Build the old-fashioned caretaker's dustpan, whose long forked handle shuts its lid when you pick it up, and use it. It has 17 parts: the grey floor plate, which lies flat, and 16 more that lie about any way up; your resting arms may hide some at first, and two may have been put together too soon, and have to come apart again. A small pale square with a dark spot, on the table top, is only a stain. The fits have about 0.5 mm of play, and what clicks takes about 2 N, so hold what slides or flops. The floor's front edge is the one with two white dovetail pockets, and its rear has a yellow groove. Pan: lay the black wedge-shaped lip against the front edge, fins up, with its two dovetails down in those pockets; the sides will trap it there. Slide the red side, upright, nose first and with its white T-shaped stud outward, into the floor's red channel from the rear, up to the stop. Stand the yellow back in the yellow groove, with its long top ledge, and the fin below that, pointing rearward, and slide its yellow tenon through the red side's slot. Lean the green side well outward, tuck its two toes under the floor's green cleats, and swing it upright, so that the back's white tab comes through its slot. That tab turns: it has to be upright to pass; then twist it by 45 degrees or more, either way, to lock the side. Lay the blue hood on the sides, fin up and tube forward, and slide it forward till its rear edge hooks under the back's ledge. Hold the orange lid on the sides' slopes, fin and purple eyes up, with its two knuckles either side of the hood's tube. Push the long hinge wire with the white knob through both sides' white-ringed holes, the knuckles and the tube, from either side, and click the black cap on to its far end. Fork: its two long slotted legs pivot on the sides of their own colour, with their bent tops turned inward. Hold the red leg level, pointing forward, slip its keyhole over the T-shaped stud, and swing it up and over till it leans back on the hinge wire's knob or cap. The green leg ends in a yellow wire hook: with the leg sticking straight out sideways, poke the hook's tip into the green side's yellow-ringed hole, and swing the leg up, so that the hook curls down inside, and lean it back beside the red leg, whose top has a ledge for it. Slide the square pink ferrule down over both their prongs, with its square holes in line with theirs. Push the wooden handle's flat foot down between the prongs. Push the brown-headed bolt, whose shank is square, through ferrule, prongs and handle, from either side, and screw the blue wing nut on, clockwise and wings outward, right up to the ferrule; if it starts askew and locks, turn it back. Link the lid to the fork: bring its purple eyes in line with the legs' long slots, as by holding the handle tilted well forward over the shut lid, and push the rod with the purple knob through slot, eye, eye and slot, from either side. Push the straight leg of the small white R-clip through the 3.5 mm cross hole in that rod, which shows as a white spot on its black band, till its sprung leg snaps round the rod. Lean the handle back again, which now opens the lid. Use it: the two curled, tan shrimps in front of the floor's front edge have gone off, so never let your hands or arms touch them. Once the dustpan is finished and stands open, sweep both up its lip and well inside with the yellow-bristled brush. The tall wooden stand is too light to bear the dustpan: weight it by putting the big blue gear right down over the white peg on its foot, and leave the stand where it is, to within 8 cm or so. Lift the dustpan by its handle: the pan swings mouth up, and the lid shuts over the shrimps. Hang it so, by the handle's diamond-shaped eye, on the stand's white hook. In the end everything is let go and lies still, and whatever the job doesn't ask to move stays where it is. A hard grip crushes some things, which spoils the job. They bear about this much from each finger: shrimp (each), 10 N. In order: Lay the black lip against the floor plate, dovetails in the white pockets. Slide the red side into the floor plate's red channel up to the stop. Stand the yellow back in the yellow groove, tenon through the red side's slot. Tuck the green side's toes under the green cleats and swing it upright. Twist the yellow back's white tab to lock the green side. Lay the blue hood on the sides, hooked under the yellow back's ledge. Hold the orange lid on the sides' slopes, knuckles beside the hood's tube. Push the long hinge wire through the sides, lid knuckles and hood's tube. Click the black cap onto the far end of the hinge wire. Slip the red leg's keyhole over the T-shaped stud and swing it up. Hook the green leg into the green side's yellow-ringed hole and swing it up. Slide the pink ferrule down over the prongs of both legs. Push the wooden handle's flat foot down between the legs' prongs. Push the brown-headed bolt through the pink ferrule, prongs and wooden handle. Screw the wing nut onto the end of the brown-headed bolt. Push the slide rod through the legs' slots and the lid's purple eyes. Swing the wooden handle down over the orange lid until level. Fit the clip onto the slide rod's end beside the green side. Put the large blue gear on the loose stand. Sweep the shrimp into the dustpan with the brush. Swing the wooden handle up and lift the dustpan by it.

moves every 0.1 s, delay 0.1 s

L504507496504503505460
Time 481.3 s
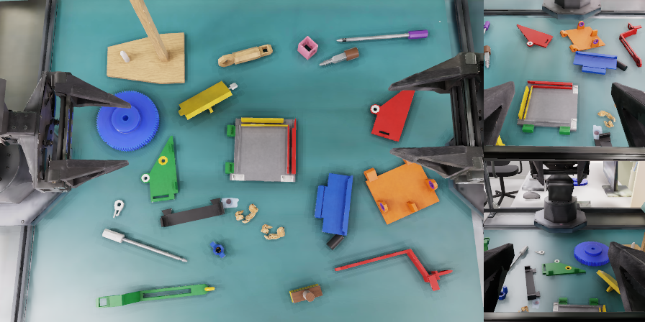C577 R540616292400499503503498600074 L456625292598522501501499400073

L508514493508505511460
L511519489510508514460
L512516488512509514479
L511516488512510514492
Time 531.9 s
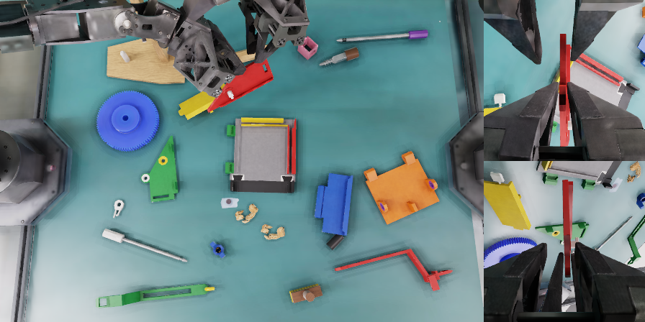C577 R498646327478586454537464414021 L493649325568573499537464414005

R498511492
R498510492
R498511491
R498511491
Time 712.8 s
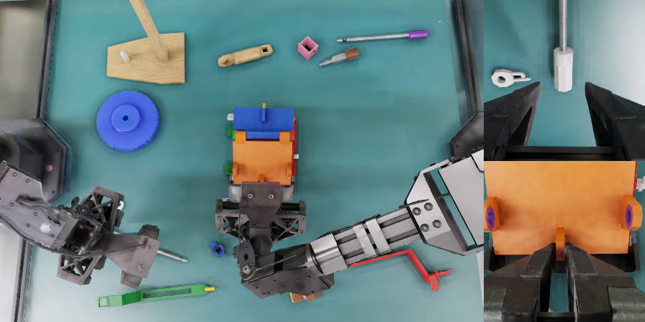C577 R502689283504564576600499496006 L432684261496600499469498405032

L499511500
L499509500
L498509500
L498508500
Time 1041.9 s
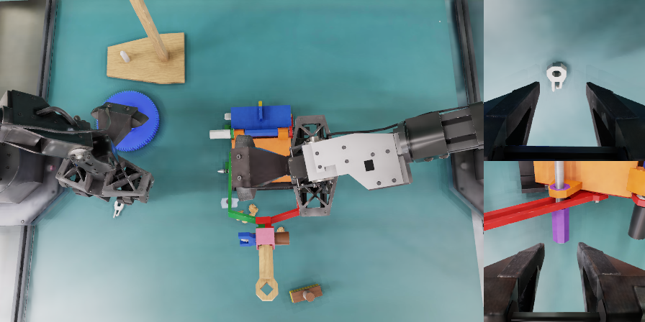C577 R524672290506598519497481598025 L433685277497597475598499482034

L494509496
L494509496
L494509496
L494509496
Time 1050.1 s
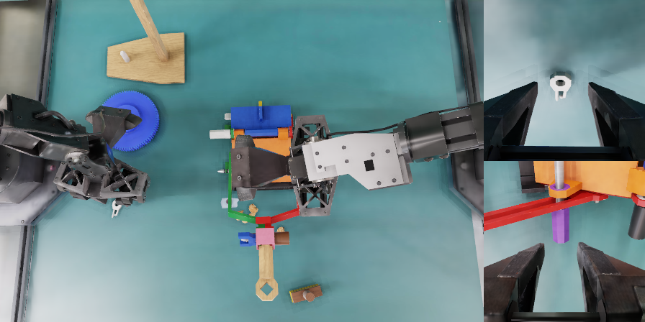C577 R524672290506598519497481598025 L430689277498597475599499487037

L498503498
L498501498
L498501498
L499501498
L498501498
L498501498
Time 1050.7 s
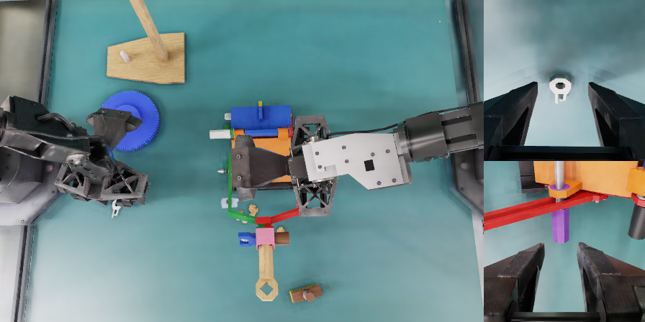C577 R524672290506598519497481598025 L430689276498597475599499487037

hold
hold
L500500500499499500463
L501500500499499499463
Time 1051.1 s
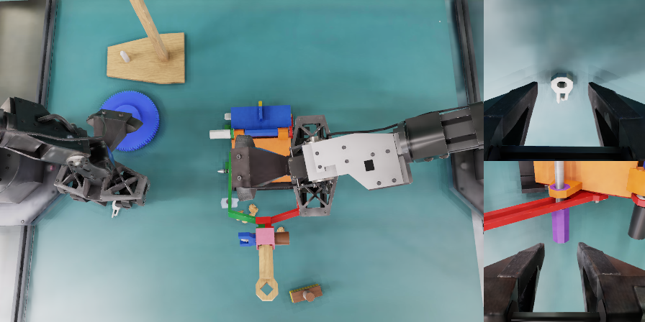C577 R524672290506598519497481598025 L430690276497597475599499486030

L500500501500500500478
hold
hold
hold
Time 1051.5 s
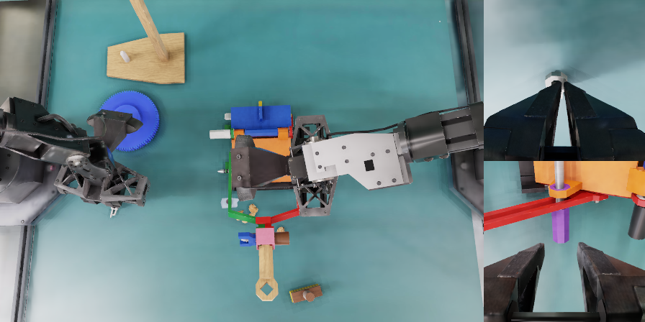C577 R524672290506598519497481598025 L430690276498597474599498486000

hold
L500492501
L500484501
L502476500
L506471500
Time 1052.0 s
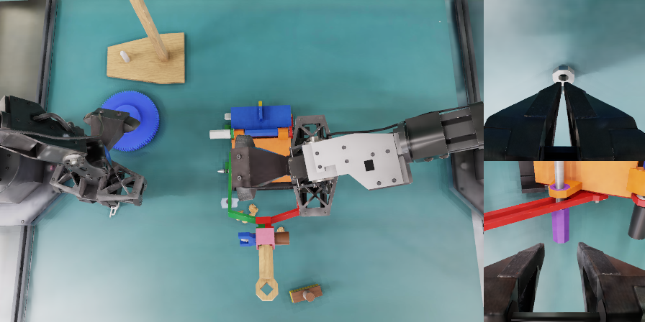C577 R524672290506598519497481598025 L428687276496597475599501485000

L507479500
L507488500
L506494499
L507495500
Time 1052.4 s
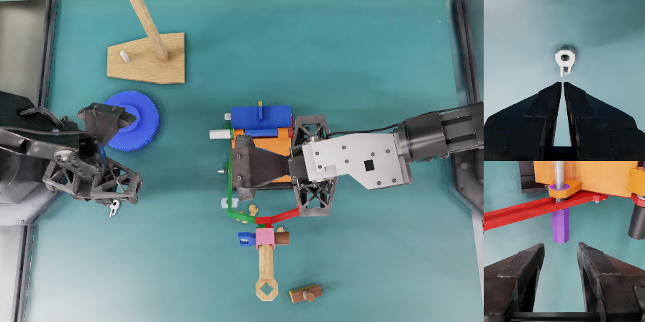C577 R524672290506598519497481598025 L428682276495597475599501485000

L507495499
L505496500
L503498500
hold
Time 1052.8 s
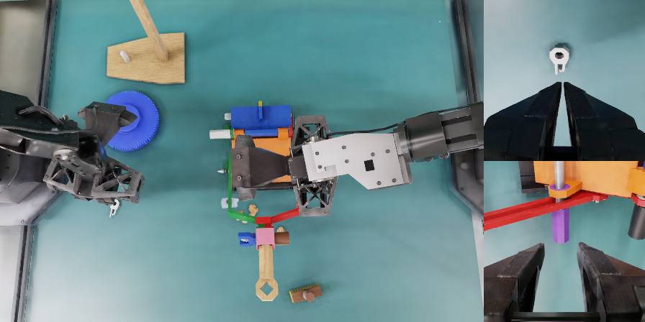C577 R524672290506598519497481598025 L430681276497597475599499486000

hold
hold
L500500500500500500537
L500500500500500500537
L500500500500500500527
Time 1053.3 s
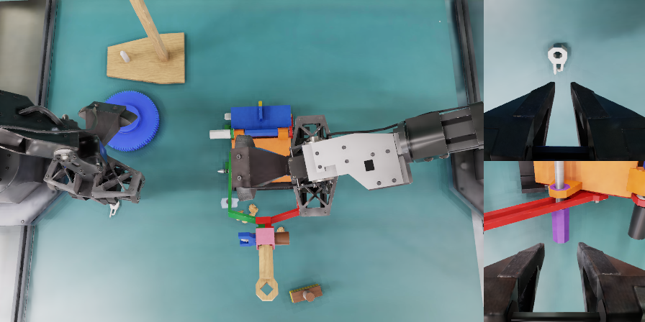C577 R524672290506598519497481598025 L430681276497597475599499486030

L500500500500500500508
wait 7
L499499503
L499497505
L498496507
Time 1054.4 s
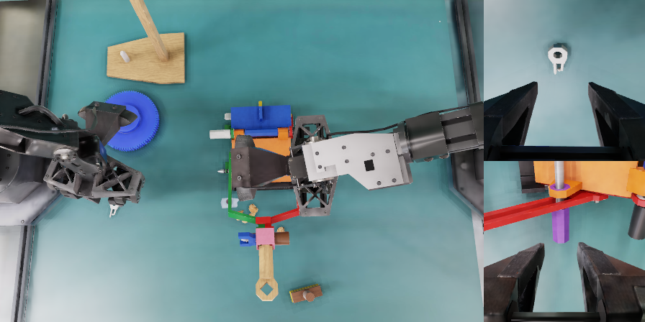C577 R524672290506598519497481598025 L430681276497597475599499486037

L498496508500499500500
L498496509
L499497507
L499498504
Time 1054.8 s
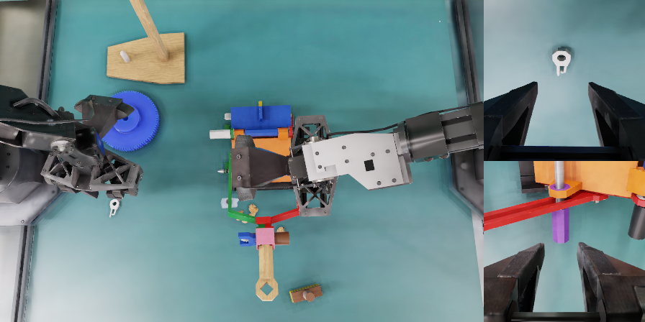C577 R524672290506598519497481598025 L429679279498597474599499488037

L499499502
hold
hold
hold
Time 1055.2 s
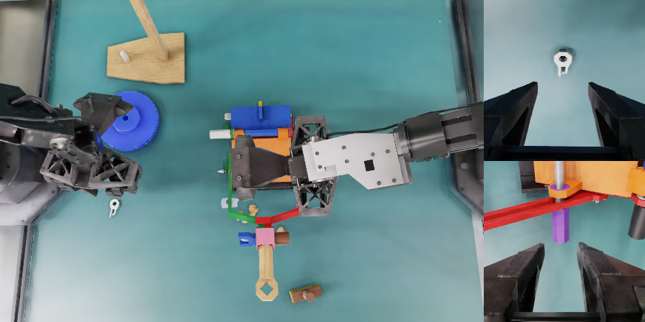C577 R524672290506598519497481598025 L429679279498597474599499488037

hold
hold
hold
L500508497
